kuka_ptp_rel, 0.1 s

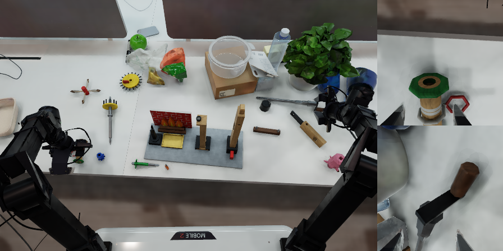R joints -28 120 82 -15 -28 61, 488 -476 56, 68 16 -72, -71 -9 -70, 45. L joints 22 109 76 -57 1 -159, 323 425 43, -1 0 -100, -1 100 0, 42. Camera -20 -14 863, 48 3 -88, -2 -100 -4

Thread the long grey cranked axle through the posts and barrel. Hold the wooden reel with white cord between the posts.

R: PTP_REL {A1 0.14, A2 0.32, A3 0.16, A4 0.11, A5 0.04, A6 0.07}
R: GRIP(45.8)
L: PTP_REL {A1 0.01, A2 0.24, A3 -0.07, A4 0.26, A5 0.00, A6 0.01}
L: GRIP(43.6)
